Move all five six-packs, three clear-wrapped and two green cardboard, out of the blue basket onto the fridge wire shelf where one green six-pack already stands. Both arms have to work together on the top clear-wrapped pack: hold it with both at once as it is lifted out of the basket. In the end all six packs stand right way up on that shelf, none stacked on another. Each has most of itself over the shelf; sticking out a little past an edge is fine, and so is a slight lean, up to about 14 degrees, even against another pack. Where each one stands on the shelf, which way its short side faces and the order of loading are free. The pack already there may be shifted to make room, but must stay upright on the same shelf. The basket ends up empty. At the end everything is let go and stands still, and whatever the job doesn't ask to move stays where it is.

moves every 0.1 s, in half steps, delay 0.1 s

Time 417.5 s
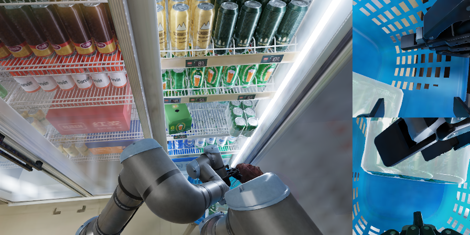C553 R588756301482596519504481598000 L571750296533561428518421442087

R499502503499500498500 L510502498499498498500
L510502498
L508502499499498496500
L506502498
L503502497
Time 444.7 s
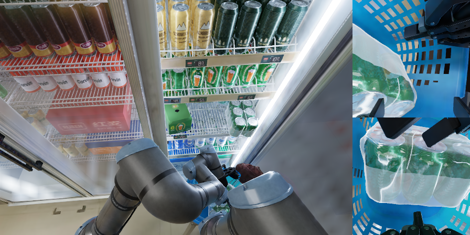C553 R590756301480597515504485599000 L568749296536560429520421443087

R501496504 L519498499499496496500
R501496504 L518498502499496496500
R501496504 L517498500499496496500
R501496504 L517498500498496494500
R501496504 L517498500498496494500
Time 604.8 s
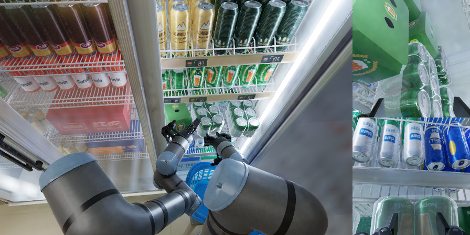C553 R549712383486558580401500483053 L524686382539538584551415515087

R495492555503518501500 L490498497
R503492561500506500500 L492496496
R508494561500498500500 L492496496501502502500
R512496560500494500500 L492496496
R509496548500494500500 L492494495
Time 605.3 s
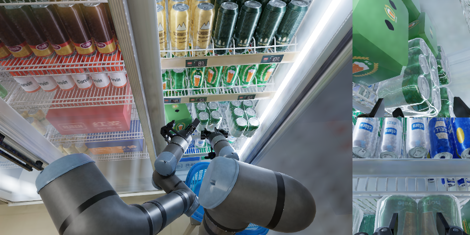C553 R548712391493558581400500491053 L523686381540538584551415514087

R508496540 L492494495501502502500
R508498527 L492494496
R504498518 L492494496
R504498511 L495496498
R503498507 L496498500
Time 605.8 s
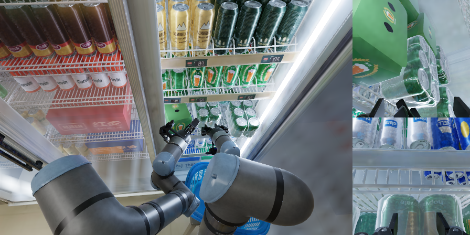C553 R548711396491558581401500489053 L522685380540538583552416513087

R501498504
R501498504
R501498502
R501498502
R501496502
R501496502
R506494498 L500500500499500503500
R509490495500498500500 L499500498
R510490481 L499498496500500504500
R511492466 L499496496
R512494451 L498494494
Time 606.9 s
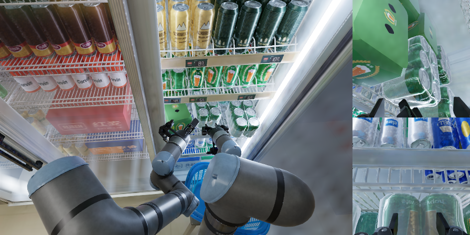C553 R549711396491558581401500489053 L521684380540539583553416514087

R512494440 L497494493
R518484421502500499535 L495490487501500504500
R522476404502500499535 L494488483
R532462386500500500535 L493484475502500506500
R539450370500500500535 L492482467502500506500
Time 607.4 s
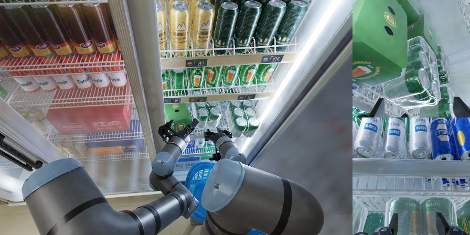C553 R551709386490558581401500488057 L520683379539539583554417514087

R544442366500500500526 L492480460502498506500
R549438367500500500511 L490478455501498508500
R541444387 L491482459500498506500
R534454408 L493484464502498506500
R522468438 L495490476
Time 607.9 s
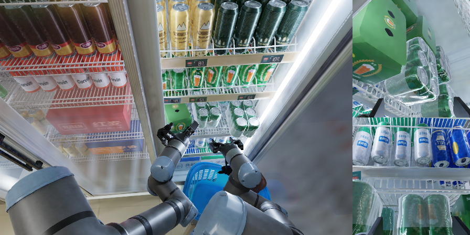C553 R558701367490558581401500488088 L519680373537540584557419513087

R514482463 L499494485
R508490480 L499496492
R505496490 L500498496
R502498495
hold
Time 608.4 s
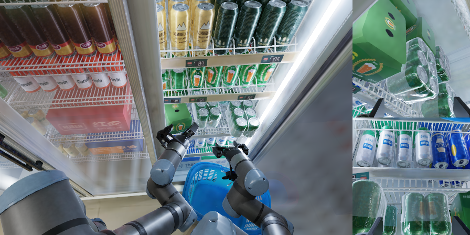C553 R560698361490558581401500488088 L518679371536540584558420513087

hold
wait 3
R499502498496496495500 L501500502
R500504496492492490500 L502500506
R501510491480482475478 L505498509497500499500
R500514487472472464478 L507498514
